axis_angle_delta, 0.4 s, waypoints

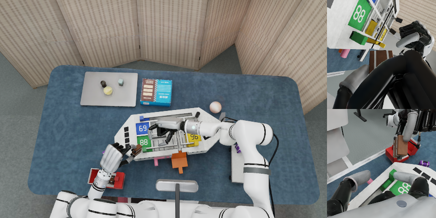R 312 83 227, -72 52 -47, 59 81 -2, 39, tips 2 95 126, -7 129 147, -14 80 85, -30 80 74, -46 82 67. L 264 174 224, 34 -88 -33, 49 -13 86, 37, tips 9 93 126, 27 126 146, 22 86 74, 40 82 70, 57 84 61. Camera -16 50 1337, 40 0 -92, 3 -100 1

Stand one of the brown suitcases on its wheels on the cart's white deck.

right position: -1.2 5.6 -0.6; rotation: 0.14 0.84 -0.52 14.3; gripper: 4.5; index: 0.0 0.0 0.0
left position: 0.2 -0.1 0.2; rotation: -0.38 -0.91 -0.13 1.7; gripper: 0.0; thumb: 0.0 0.0 0.0; ring: 0.0 0.0 0.0; little: 0.0 0.0 0.0
